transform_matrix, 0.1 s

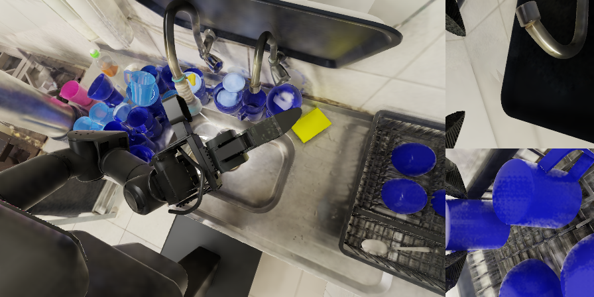R 510 -686 238, 58 -26 -77, 46 89 4, 70. L 379 -197 546, 71 -69 13, -28 -10 95, 95. Camera 217 -174 866, 18 24 -95, 37 -92 -16
right matrix: -0.673 0.459 0.580 0.510 0.378 0.887 -0.264 -0.686 -0.636 0.041 -0.771 0.238; gripper: 0.070
left matrix: 0.649 -0.281 0.707 0.379 0.712 -0.101 -0.694 -0.197 0.267 0.954 0.134 0.546; gripper: 0.095

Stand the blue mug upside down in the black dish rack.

right matrix: -0.682 0.476 0.555 0.511 0.393 0.879 -0.270 -0.682 -0.616 0.034 -0.787 0.223; gripper: 0.058
left matrix: 0.649 -0.281 0.707 0.379 0.712 -0.100 -0.695 -0.197 0.266 0.954 0.135 0.546; gripper: 0.094
